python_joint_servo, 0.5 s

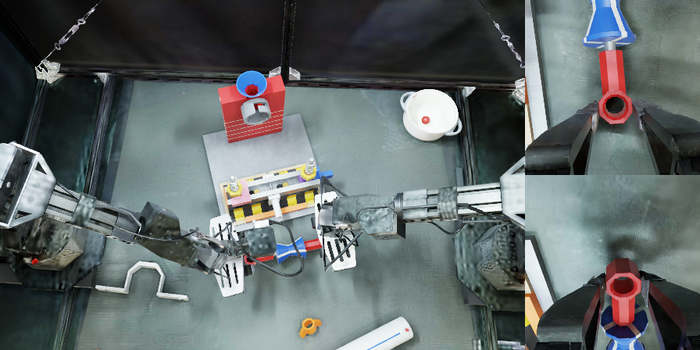R joints -4 14 24 1 52 162, 23 -98 27, 0 -1 -100, -97 -24 0, 26. L joints -8 10 35 29 21 -48, -21 61 29, 10 -45 -89, -97 -24 1, 27. Camera -180 24 943, 36 2 -93, 5 -100 0
right.servo_j([-0.078, 0.243, 0.416, 0.009, 0.906, 2.834])
right.gripper.move(0.026)
left.servo_j([-0.137, 0.166, 0.613, 0.510, 0.362, -0.837])
left.gripper.move(0.027)

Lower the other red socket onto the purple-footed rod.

right.servo_j([-0.090, 0.176, 0.380, 0.004, 1.006, 2.821])
right.gripper.move(0.000)
left.servo_j([-0.126, 0.082, 0.592, 0.414, 0.460, -0.719])
left.gripper.move(0.000)
